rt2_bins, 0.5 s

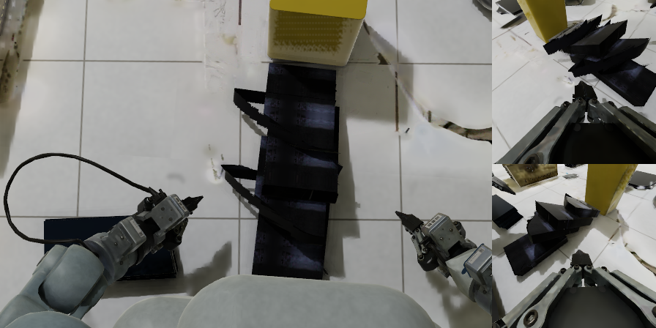R 244 -213 136, 52 54 -66, 73 -68 2, 0. L 247 126 132, 51 -54 -67, -74 -67 -3, 0. Camera 99 36 1434, 16 1 -99, 7 -100 0

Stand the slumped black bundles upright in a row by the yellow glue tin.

0 114 159 104 124 134 166 255 117 103 106 130 133 80 255
